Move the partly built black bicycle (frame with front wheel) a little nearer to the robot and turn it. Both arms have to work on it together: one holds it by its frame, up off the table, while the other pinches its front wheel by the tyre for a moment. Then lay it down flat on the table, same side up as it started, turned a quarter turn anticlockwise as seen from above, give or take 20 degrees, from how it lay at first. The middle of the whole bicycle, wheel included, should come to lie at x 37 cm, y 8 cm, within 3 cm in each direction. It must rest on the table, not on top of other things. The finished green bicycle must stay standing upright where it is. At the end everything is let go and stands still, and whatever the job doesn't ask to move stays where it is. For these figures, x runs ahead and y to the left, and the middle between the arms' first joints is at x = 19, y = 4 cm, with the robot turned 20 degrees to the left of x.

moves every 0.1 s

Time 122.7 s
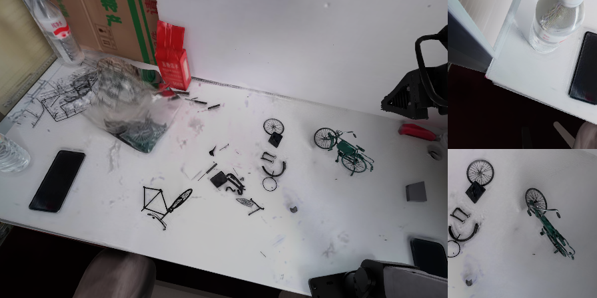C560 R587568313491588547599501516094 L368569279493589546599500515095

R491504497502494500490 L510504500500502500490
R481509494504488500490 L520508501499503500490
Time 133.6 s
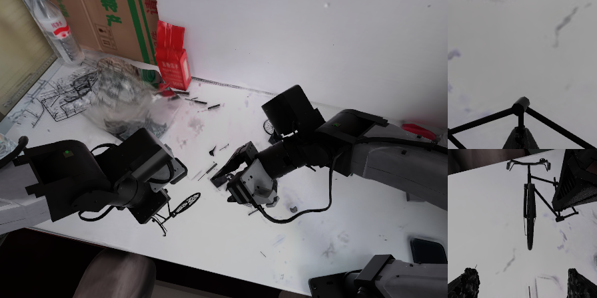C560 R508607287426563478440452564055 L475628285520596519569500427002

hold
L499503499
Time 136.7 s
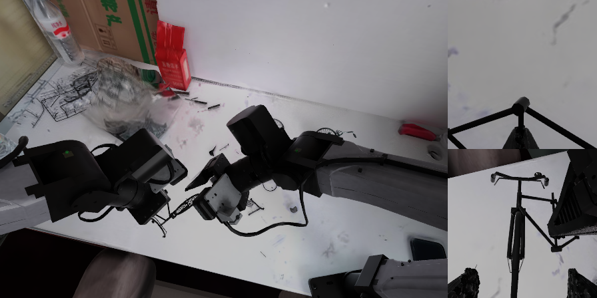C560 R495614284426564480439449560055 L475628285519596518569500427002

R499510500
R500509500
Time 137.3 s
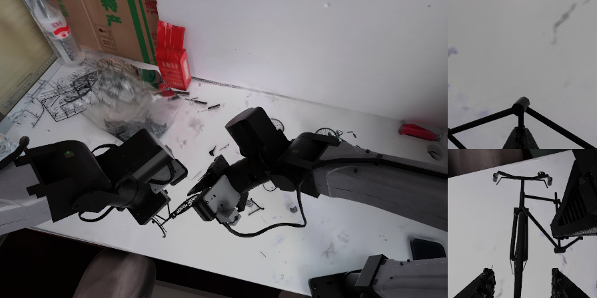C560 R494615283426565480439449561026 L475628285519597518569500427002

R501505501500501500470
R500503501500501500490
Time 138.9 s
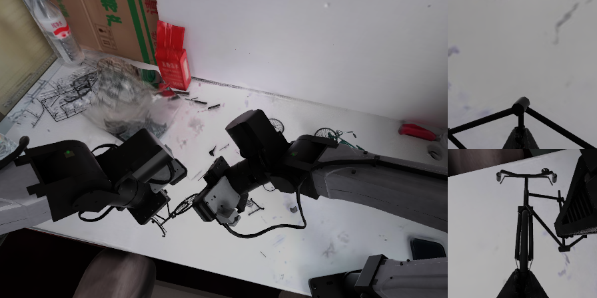C560 R495616283426564480439449561004 L475628285519597518569500428002

R500500501500500500540
R500500501500500500540
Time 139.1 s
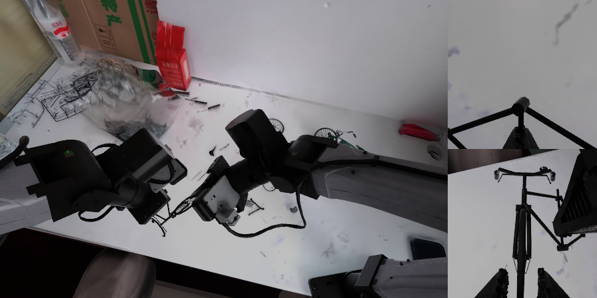C560 R494616284426565481440449561032 L475628285519596518569500428002

R503498500500500500533
R506496499499500499512
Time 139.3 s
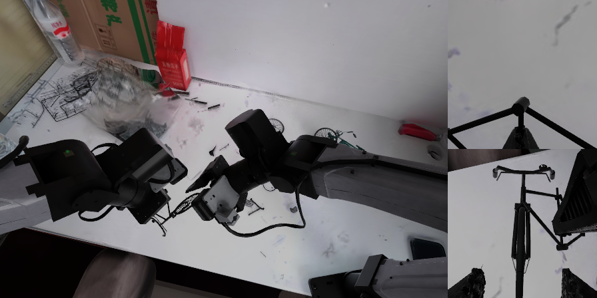C560 R494616284426565482440448561051 L475628285519596518569500428002

R513490500499500500506
R521483502
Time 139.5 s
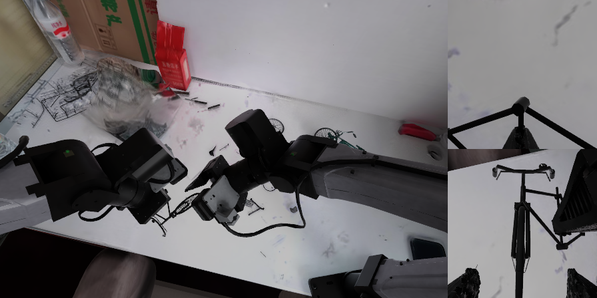C560 R495616285426565482440449561054 L475628285519596518569500428002

R530474502 L500501496499496500499
R537464502 L501500492499492500499
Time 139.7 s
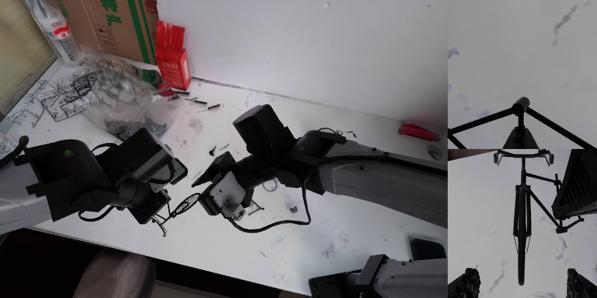C560 R499615287427566484441449562054 L475628285519596518569500428002

R536456499498496501500 L502500486499483500499
R533452496497495502500 L502499482500476501499
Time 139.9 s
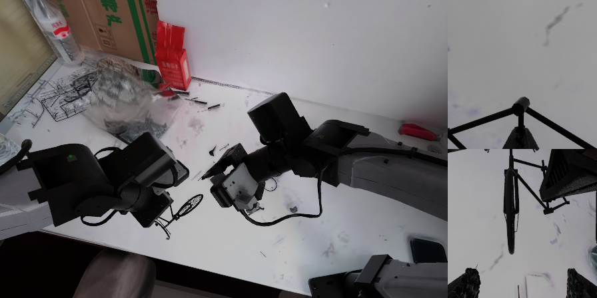C560 R503610290427566486441448562054 L477628282519596518573498432002

R528456491496494502500 L501499479500468501499
R525462486495494502500 L497499479501462502499
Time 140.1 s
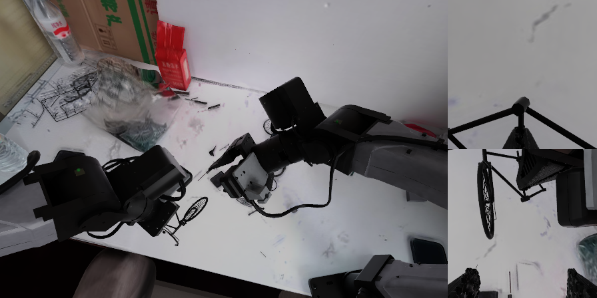C560 R507605292426566486441447561054 L480628278518597519581497441002

R519470483495494502500 L494499481501458503499
R514475483495495502500 L491499484502456503499
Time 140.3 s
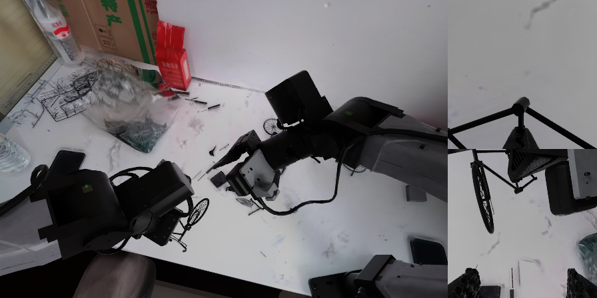C560 R509603291427567485440448561054 L481628274514597521590497456002

R510479484496496502500 L491499487502456503499
R507480486496497503500 L492501491503455504499
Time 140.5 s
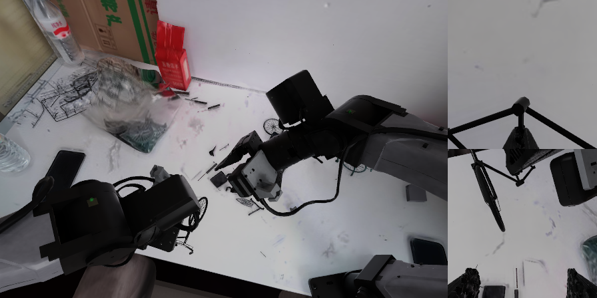C560 R509603291428567484439450561054 L482627272510597523596497474002

R506480487497497504500 L491504493503455504499
R505479488498497504500 L489507493502455505499
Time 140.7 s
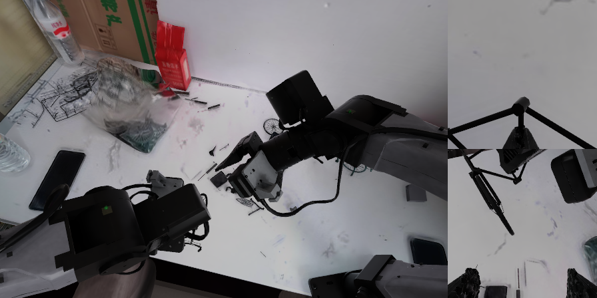C560 R509603291428568483439450561054 L483628271506597524599496488002

R505479488498497504500 L486509494502456506499
R505482490498497504500 L485509497502456506499
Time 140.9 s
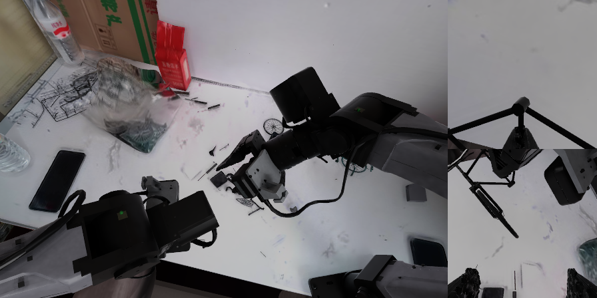C560 R510599289427566483439448560054 L484629270500597523599497512002

R504490492497498502500 L484512498503456506499
R503499494496499500500 L483514498503456507499
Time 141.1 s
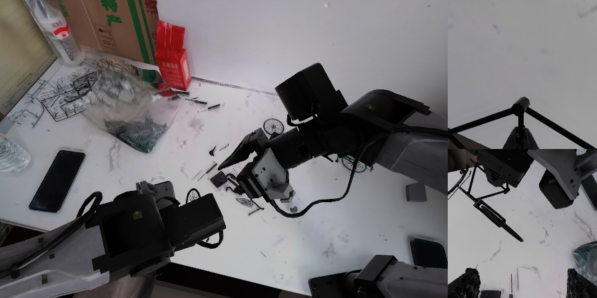C560 R510597288426564481440448560054 L484631270495598522595498532002

R501502496 L483515499503460507499
R500502499 L483515499503463507499
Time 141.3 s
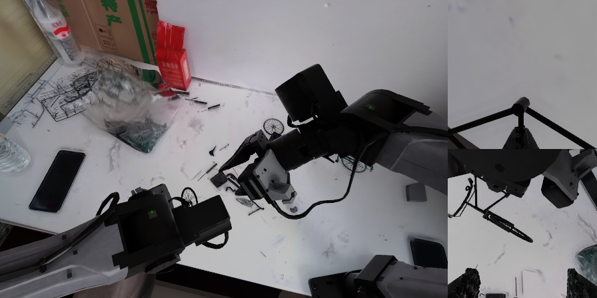C560 R511597287426564480439449561054 L484634270491598520587498549002

L482513500503469507499
R499502502 L483511500503474507499
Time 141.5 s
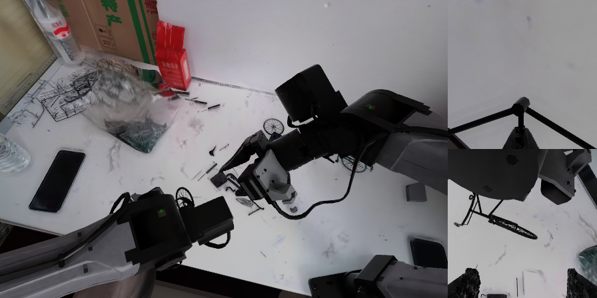C560 R511597287426564480439449561054 L484636270488598518580499560002

R499502502 L484513500502483507499
R499501502 L484515500502489507499
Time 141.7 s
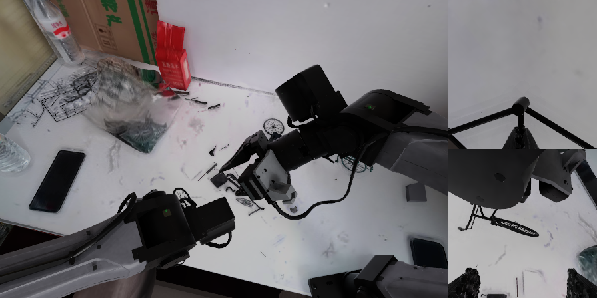C560 R511597287426564480439449561054 L484637270486597518575499566002

R499501502 L485515500502493507499
R500501502 L485516501502496506499
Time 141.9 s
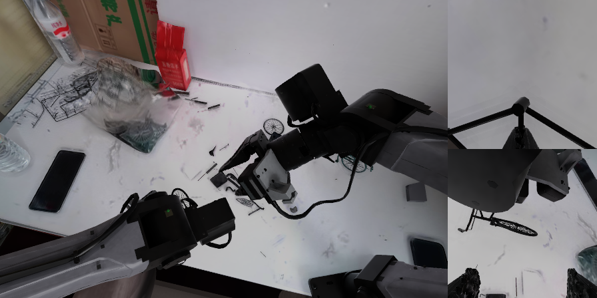C560 R511597287426564480439449561054 L483638270485597517573499568002

R500502501 L485516501502497506499
R500503501 L486516501502497506499
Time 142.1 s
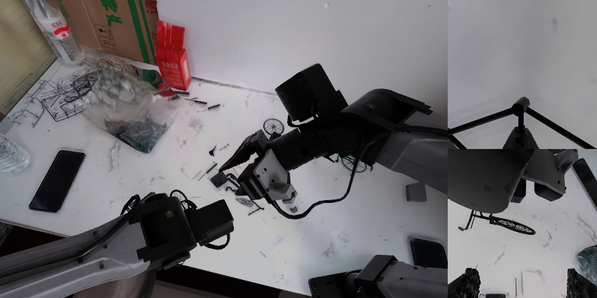C560 R511597287426564480439449561054 L482640269484597517573500568002

R500503501 L489512503502497505499
R500502501 L490511503502498505499
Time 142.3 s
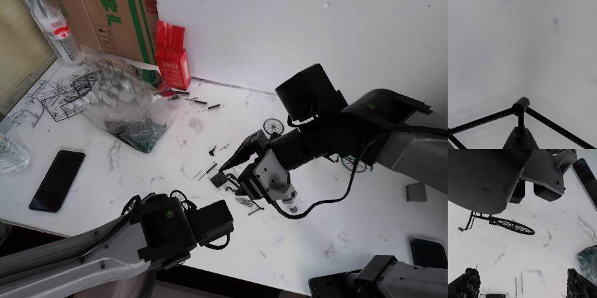C560 R511597287426564480439449561054 L482640269484597517573500568002

R500502501 L489510502502498505514
R500502501 L489509503502498505513
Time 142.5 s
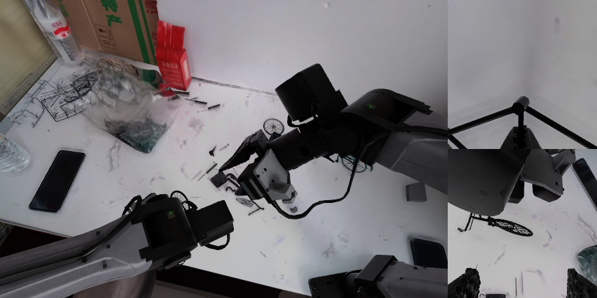C560 R511597287426564480439449561054 L482641269484597517573500568009

R500502501 L489508503503498505510
L489508503502498505500
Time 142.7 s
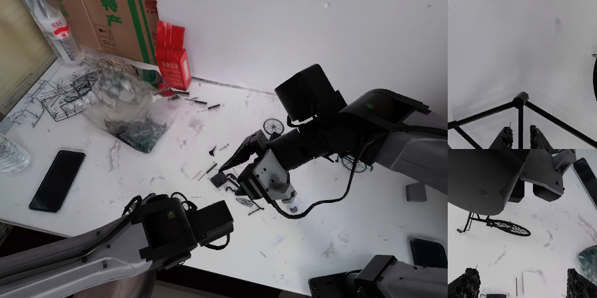C560 R511597287426564480439449561054 L482641269483597517573501569014

L490507503502498505500
L492505503502499504500
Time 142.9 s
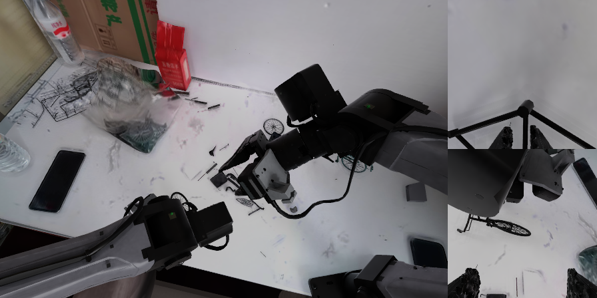C560 R511597287426564480439449561054 L481642270481597517572502569014

L495499502502499501500
L498493502
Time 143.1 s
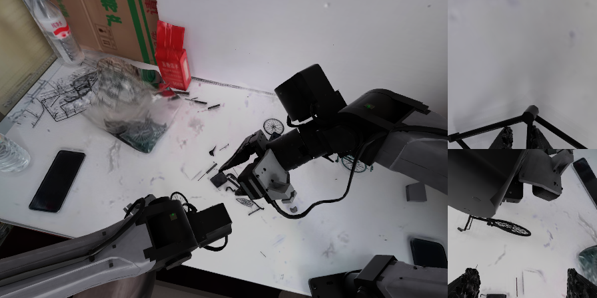C560 R511597287426564480439449561054 L480643270479596518572503570014

L502485503502500497500
L505477503503500494500
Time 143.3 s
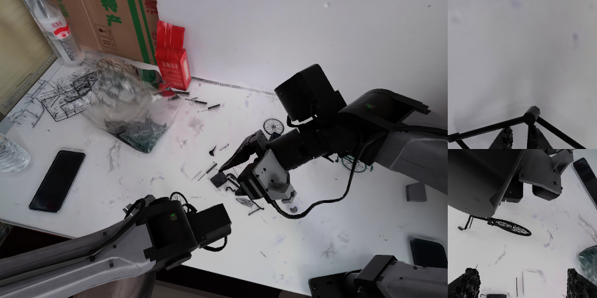C560 R511597288426564480439449561054 L480643270479596518572503570014

L508466501504500492500
L511454498505500490500
L513442495505500490500
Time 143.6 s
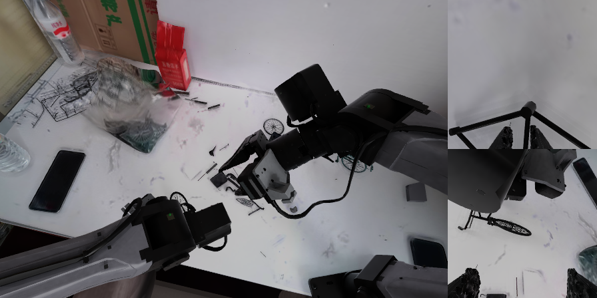C560 R511597288426564480439449561054 L480641270481596519571500570014

L515435490504500491500
L512440487502501495500
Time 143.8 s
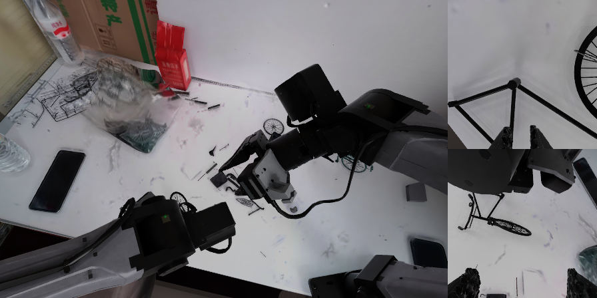C560 R511597288426564480439449561054 L484634269486597522571495570014

L505447486
L496460488
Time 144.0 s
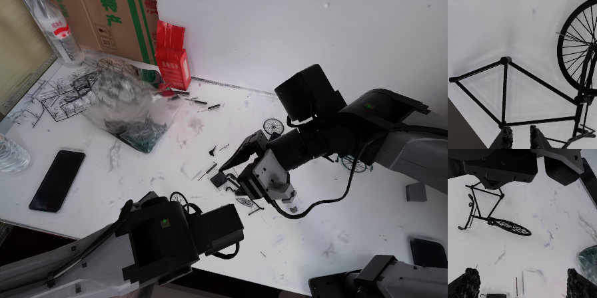C560 R511597288426564480439449561054 L486629268487597522571493570014

L493471491
L493476493
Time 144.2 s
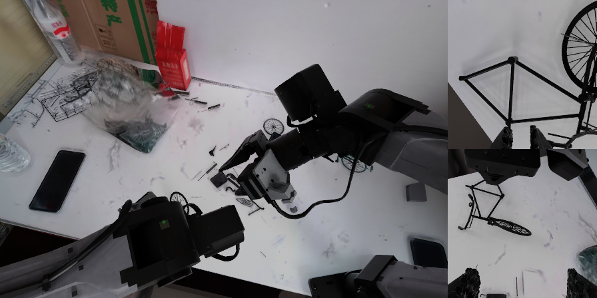C560 R511597288426564480439449561054 L485628267485597522571495570014

L496476495
L498477496
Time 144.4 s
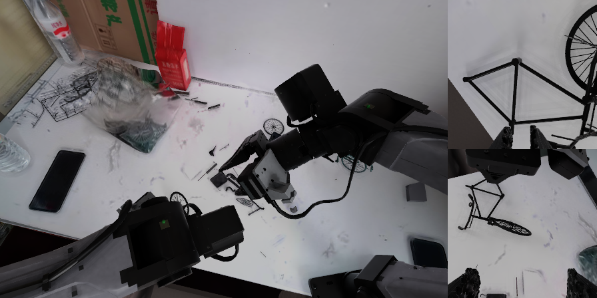C560 R511597288426564480439449561054 L484628267485596521571496570014

L499477496
L499478496
